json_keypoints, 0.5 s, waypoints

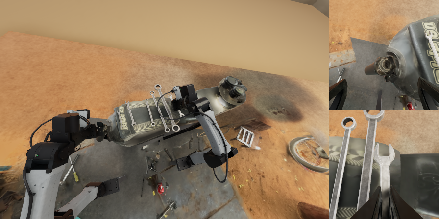R 367 -232 64, 58 12 -80, 20 -98 0, 13. L 306 242 73, 60 -5 -80, -8 -100 0, 97. Camera 58 -3 643, 41 -23 -88, -26 -96 13
{"right": {"points": [297.1, -246.3, 160.2, 363.7, -216.0, 63.6, 370.1, -248.1, 63.5]}, "left": {"points": [234.5, 248.2, 169.0, 301.5, 183.3, 73.4, 311.4, 300.3, 73.0]}}

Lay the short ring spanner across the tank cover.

{"right": {"points": [299.5, -67.2, 151.0, 369.8, -48.1, 55.1, 372.3, -67.9, 55.1]}, "left": {"points": [234.7, 248.3, 169.1, 302.0, 182.9, 73.7, 311.9, 300.6, 73.2]}}
